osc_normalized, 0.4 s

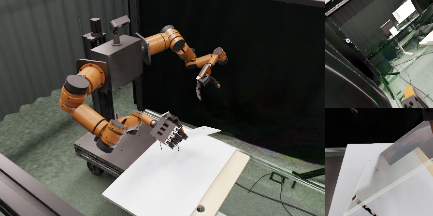R 560 -178 235, 26 71 -65, -70 60 38, 0, tips -101 -88 132, -88 -100 135, -55 -95 108, -37 -90 43, -19 -110 34. L 433 510 181, 93 1 -37, 1 -100 0, 151, tips -94 46 167, -183 208 115, -159 232 111, -37 91 43, -19 109 35. Camera 1210 -1358 1351, -46 68 -56, 83 56 0

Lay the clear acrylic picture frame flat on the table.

[0.078, 0.187, 0.208, -0.327, -0.158, 0.300, 1.00, 0.000, 0.000, 0.000, 0.000, 0.000, 0.000, -0.001, 0.001, -0.006, 0.000, 0.000, 0.000, 0.000, 0.000, 0.000, 0.000, 0.000, 0.000, 0.000, 0.000, 0.000, -1.00, 0.000, 0.000, 0.000, 0.000, 0.000, 0.000, 0.000, 0.000, 0.000, 0.000, 0.000, 0.000, 0.000, 0.000, 0.000]
